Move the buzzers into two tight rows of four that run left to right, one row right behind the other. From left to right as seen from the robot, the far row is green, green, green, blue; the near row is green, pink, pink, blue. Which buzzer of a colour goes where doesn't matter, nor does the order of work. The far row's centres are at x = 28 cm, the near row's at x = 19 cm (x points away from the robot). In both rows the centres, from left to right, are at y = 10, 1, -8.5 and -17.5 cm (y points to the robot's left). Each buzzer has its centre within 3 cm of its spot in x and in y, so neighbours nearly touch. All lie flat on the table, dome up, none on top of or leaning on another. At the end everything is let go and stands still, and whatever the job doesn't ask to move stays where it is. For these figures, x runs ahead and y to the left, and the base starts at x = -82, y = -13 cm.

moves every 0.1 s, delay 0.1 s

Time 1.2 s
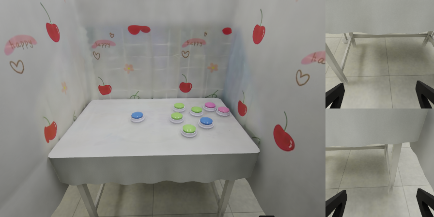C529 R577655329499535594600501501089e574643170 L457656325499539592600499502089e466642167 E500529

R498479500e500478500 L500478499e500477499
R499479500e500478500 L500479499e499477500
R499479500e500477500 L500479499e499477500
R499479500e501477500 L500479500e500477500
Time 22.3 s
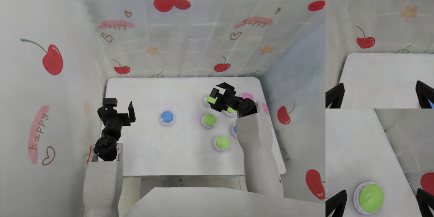C566 R564687351458567562537451579089e575648209 L454652323500539592600499501089e461638165 E500566

R532531502484484479500e506496538
R535526500484486480500e506495537
R538520499484488481500e506494534
R539515496484489482500e506493532
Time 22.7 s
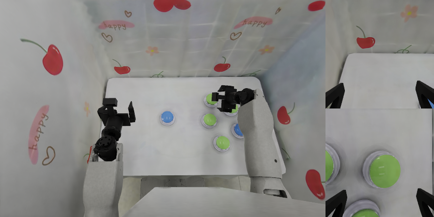C566 R576702349471590534504466594089e577647223 L454652323500539592600499501089e461638165 E500566

R539510496484491484500e505493529
R537505496486493485500e505493526
R532500497488494487500e504493522
R526498497490495490500e503494517
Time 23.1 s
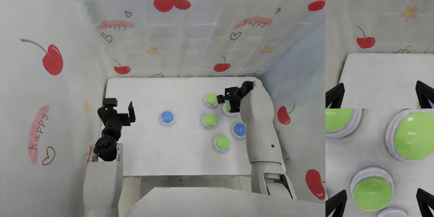C566 R591707346491599509486489598089e579645234 L454652323500539592600499501089e461638165 E500566

R519498498493497493500e502495513
R513497500496499496500e502497507
R506497500e501498503
R503498500
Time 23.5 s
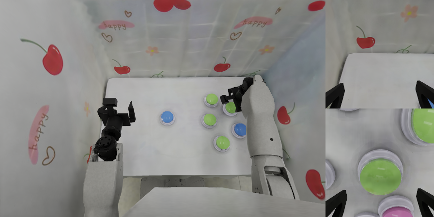C566 R597707345499600501482499598089e580644238 L454652323500539592600499501089e461638165 E500566

R502498500
R502498500
R501498500
R501498500
R501498501
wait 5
R501507500
R502516500
R502519500
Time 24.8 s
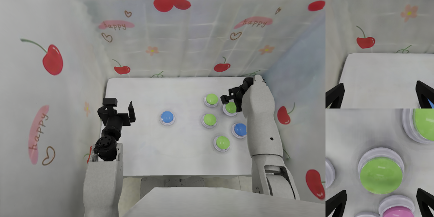C566 R599708345500600500482500598089e580644239 L454652323500539592600499501089e461638165 E500566

R500517500
R499514502
R499513504
R498512503
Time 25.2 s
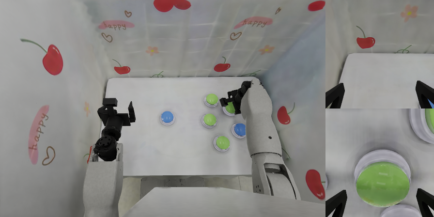C566 R600716345499600500482500598089e580644240 L454652323500539592600499501089e461638165 E500566

R499511501
R499509501
R499507500
R498504501
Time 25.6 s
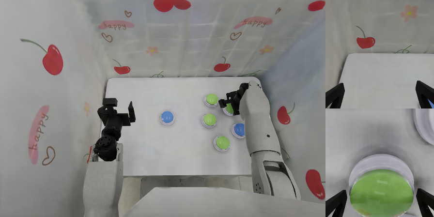C566 R600720345499600499482500598089e580643242 L454652323500539592600499501089e461638165 E500566

R498502501
R498500501501500500470
R498499500501500500470
R498496500501500500480
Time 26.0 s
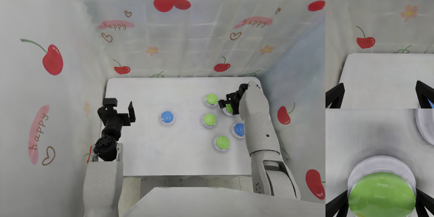C566 R600721346499600500482500598080e580643242 L454652323500539592600499501089e461638165 E500566

R498493500500500500480
R498483501500500500480
R498474501
R497468503
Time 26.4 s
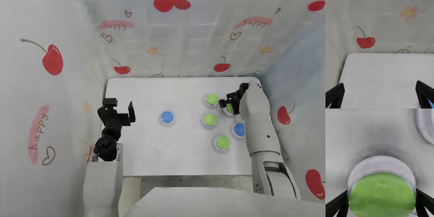C566 R600718345500600499482501598080e580643241 L454652323500539592600499501089e461638165 E500566

R498467502
R498476501
R497485500
R497494499
